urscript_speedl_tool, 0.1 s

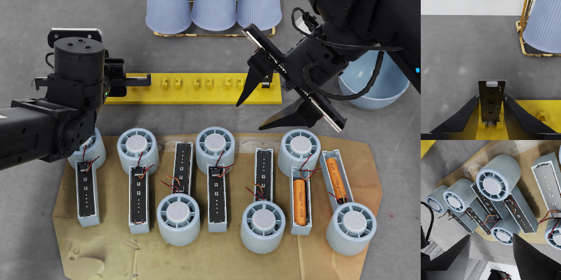R 57 541 403, -59 81 -6, 70 47 -54, 39. L -177 625 560, 0 48 88, 100 0 0, 20. Camera 700, 0 83 55, 100 0 0

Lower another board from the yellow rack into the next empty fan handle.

speedl(in_tool([0.000, 0.000, 0.000, 0.00, 0.00, 0.00]), a=5) # right
rq_move(143) # right
speedl(in_tool([0.064, 0.001, -0.034, 0.00, 0.00, 0.00]), a=5) # left
rq_move(232) # left
